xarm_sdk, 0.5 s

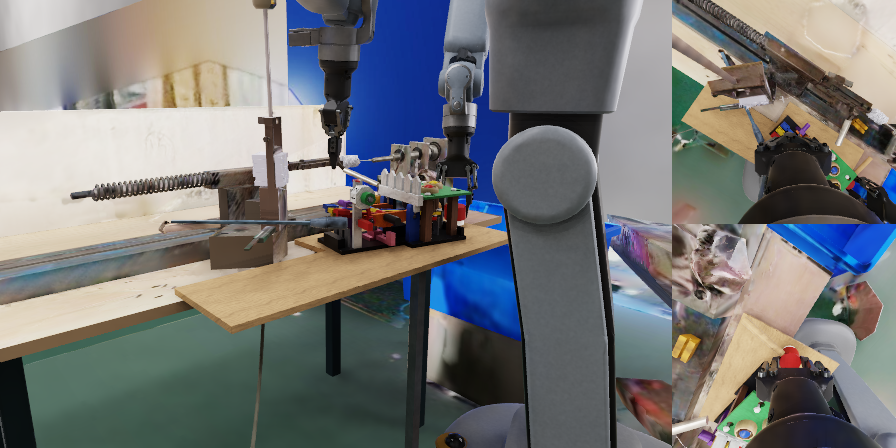R 209 -226 42, -6 22 -97, -99 -12 4, 48. L 378 47 174, 9 -6 -99, 16 -98 8, 0. Camera -71 926 307, 44 -86 -25, -89 -45 0
right.set_servo_cartesian([209.0, -226.1, 41.8, 177.9, 12.9, -83.7])
right.set_gripper_position(394)
left.set_servo_cartesian([378.4, 47.5, 174.1, 175.5, -4.3, 9.7])
left.set_gripper_position(0)

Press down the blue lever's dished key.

right.set_servo_cartesian([210.9, -226.1, 40.1, 178.4, 12.3, -83.3])
right.set_gripper_position(508)
left.set_servo_cartesian([378.5, 47.5, 174.1, 175.5, -4.3, 9.8])
